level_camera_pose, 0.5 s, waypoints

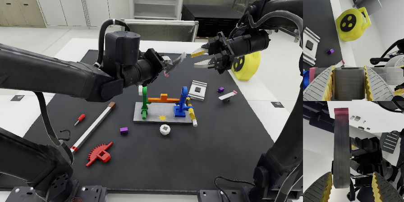R 148 225 463, -94 33 -4, 16 33 -93, 35. L 51 242 467, 64 17 75, 50 -83 -24, 26. Camera 522, 2 65 76, 100 -4 0
R537556366406533496516533407035 L513560367564517575550417476026

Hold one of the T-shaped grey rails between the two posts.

R537556366406533496516533407036 L515563366567517573548415476000
